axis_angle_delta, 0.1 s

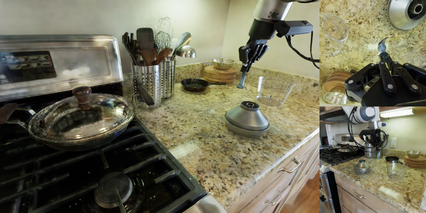R 563 -51 170, 20 -2 -98, 2 100 -2, 12. Camera 202 511 317, 78 -42 -46, -48 -88 -1

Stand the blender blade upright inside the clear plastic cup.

position: -0.8 -4.0 2.5; rotation: 0.68 0.43 0.59 2.0; gripper: 0.0
